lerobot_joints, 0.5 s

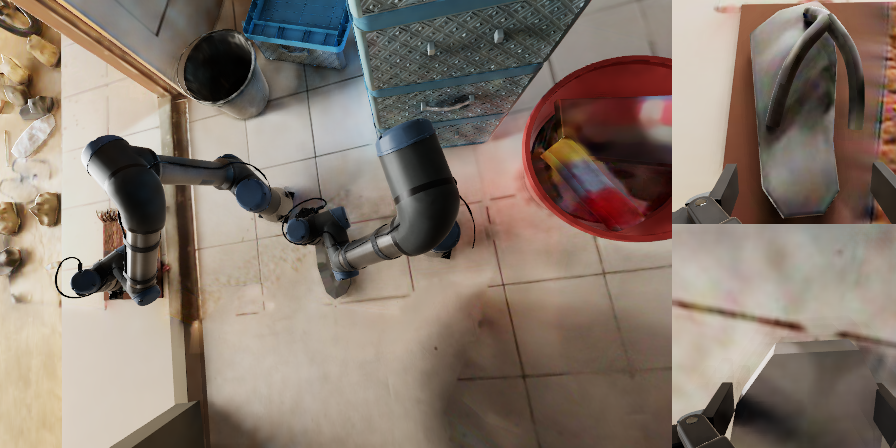R joints 30 -97 -133 -39 90 87, -91 85 -15, 0 0 -100, 54 -84 0, 88. L joints 60 -106 -108 -32 71 36, -442 834 135, -17 47 -86, 94 34 0, 88. Camera -92 -235 1123, 5 24 -97, 22 -95 -23
{"right_j1.pos": 30.4, "right_j2.pos": -97.4, "right_j3.pos": -133.2, "right_j4.pos": -39.4, "right_j5.pos": 89.9, "right_j6.pos": 87.0, "right_grip.pos": 100, "left_j1.pos": 60.2, "left_j2.pos": -106.0, "left_j3.pos": -108.1, "left_j4.pos": -31.9, "left_j5.pos": 71.2, "left_j6.pos": 35.6, "left_grip.pos": 100}

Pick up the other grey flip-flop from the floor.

{"right_j1.pos": 30.3, "right_j2.pos": -98.3, "right_j3.pos": -133.7, "right_j4.pos": -38.1, "right_j5.pos": 89.9, "right_j6.pos": 87.0, "right_grip.pos": 100, "left_j1.pos": 60.2, "left_j2.pos": -106.0, "left_j3.pos": -108.1, "left_j4.pos": -31.9, "left_j5.pos": 71.2, "left_j6.pos": 35.6, "left_grip.pos": 100}
